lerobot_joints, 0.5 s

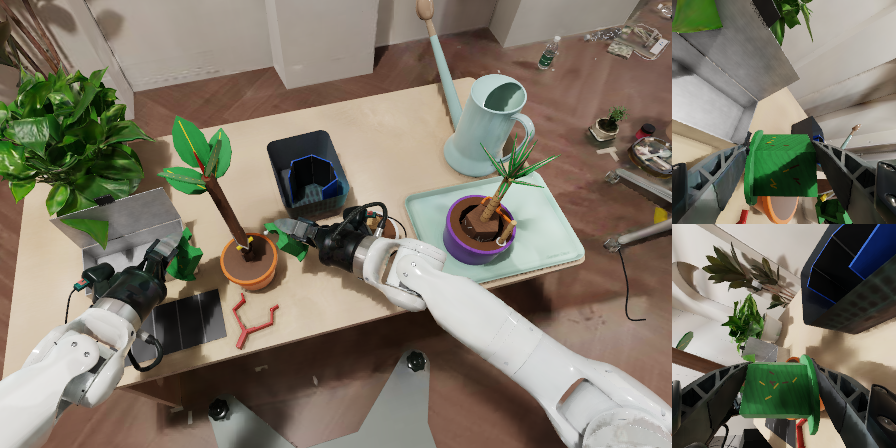R joints -75 -54 51 -99 105 15 -9, 482 8 133, 63 73 -27, 9 -42 -90, 68. L joints 56 -14 -21 -111 -135 -12 2, 482 221 143, 83 -38 -41, 17 -53 83, 68. Camera 104 0 817, 48 -10 -87, -20 -98 0
{"right_j1.pos": -74.7, "right_j2.pos": -54.1, "right_j3.pos": 50.7, "right_j4.pos": -98.7, "right_j5.pos": 105.0, "right_j6.pos": 15.1, "right_j7.pos": -9.1, "right_grip.pos": 83, "left_j1.pos": 55.8, "left_j2.pos": -13.6, "left_j3.pos": -21.1, "left_j4.pos": -111.2, "left_j5.pos": -134.8, "left_j6.pos": -12.4, "left_j7.pos": 2.4, "left_grip.pos": 83}

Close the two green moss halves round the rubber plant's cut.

{"right_j1.pos": -68.6, "right_j2.pos": -60.2, "right_j3.pos": 52.3, "right_j4.pos": -80.8, "right_j5.pos": 116.2, "right_j6.pos": 30.7, "right_j7.pos": 7.4, "right_grip.pos": 66, "left_j1.pos": 65.7, "left_j2.pos": -15.9, "left_j3.pos": -19.9, "left_j4.pos": -110.5, "left_j5.pos": -146.3, "left_j6.pos": -20.1, "left_j7.pos": -23.4, "left_grip.pos": 66}
